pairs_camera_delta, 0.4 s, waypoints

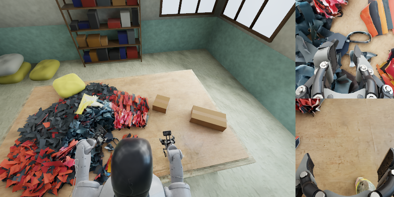R 172 367 1168, -12 -23 96, 99 -10 10, 121. L -397 364 1183, 37 -3 93, 75 60 -28, 25. Camera 1324, 1 -66 -75

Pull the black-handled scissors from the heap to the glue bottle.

L: position x=+12 y=+18 z=+29 rotation rx=-3.3 ry=+4.9 rz=+24.8 grip=-4
